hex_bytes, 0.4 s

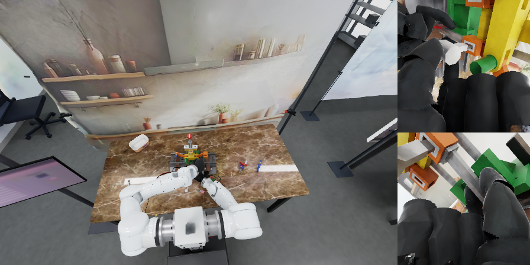R -53 1162 605, 4 4 100, 100 4 -4, 11, tips 16 -132 202, 20 -151 184, -24 -127 100, -12 -128 91, 9 -120 81. L -41 1091 541, -26 92 30, 67 -5 74, 16, tips -17 131 200, -11 149 190, -28 125 101, -16 123 93, 2 118 87. Camera 1262, -2 79 62, 100 2 0

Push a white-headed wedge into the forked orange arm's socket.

80780680B7F68037FFFFF800800800800800800800800800800800800800800800829843823800800800FFF800800800800800800800800800800800800800800800
